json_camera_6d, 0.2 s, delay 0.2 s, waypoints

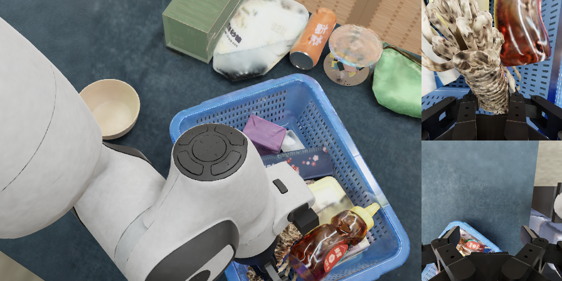R 273 187 430, 1 45 89, -48 78 -39, 85. L 76 183 704, 24 53 81, 48 66 -57, 33. Camera 782, 0 -45 -89
{"right": {"position": [0.273, 0.187, 0.430], "rotation": [0.877, 0.427, -0.221, -0.481, 0.784, -0.393], "gripper": 0.085}, "left": {"position": [0.076, 0.183, 0.704], "rotation": [0.845, -0.526, 0.100, 0.481, 0.663, -0.574], "gripper": 0.033}}

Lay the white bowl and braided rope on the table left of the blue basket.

{"right": {"position": [0.273, 0.187, 0.430], "rotation": [0.877, 0.427, -0.221, -0.480, 0.784, -0.393], "gripper": 0.085}, "left": {"position": [0.069, 0.166, 0.672], "rotation": [0.848, -0.521, 0.097, 0.479, 0.678, -0.558], "gripper": 0.000}}
